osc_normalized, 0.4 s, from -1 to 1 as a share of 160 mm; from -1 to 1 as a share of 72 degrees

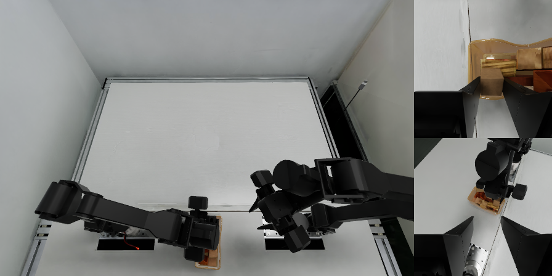R -28 -118 269, -23 58 -78, 92 39 1, 40. L -14 21 65, 23 -36 -90, -96 7 -28, 25. Camera -119 10 828, 51 0 -86, 0 -100 0

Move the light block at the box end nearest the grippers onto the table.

[-0.004, -0.029, -0.035, -0.020, -0.032, 0.044, 0.04, 0.031, 0.026, 0.299, 0.004, 0.011, 0.016, 1.00]
